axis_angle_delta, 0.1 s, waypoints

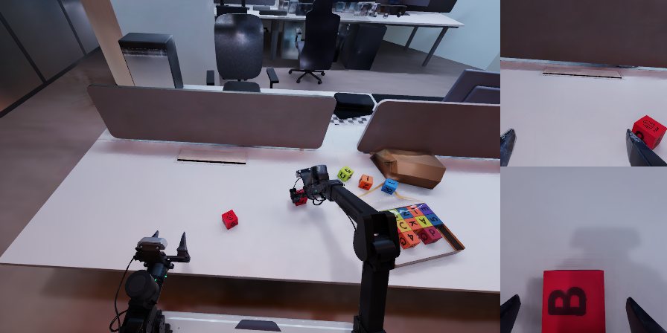R 530 -188 63, 51 20 -83, 35 -94 -1, 88. L 248 297 174, 100 -2 -4, -2 -100 7, 88. Camera -73 37 858, 69 1 -73, 5 -100 3

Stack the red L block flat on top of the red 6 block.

right position: 0.2 0.0 -1.5; rotation: -0.53 -0.52 0.67 0.7; gripper: 8.8
left position: 0.0 0.0 0.0
